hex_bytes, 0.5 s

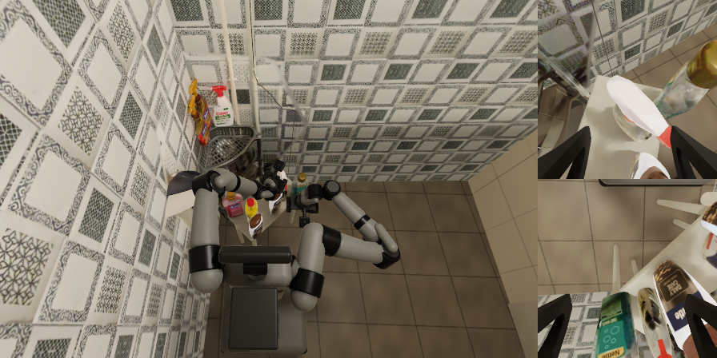R 134 1163 459, -7 100 -1, -100 -6 2, 89. L 43 1152 616, 36 70 62, 86 0 -51, 61. Camera 1229, 0 88 47, 100 0 0

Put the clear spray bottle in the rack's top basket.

80080080080080080002381F80A9FB82D7FC7DE4E9
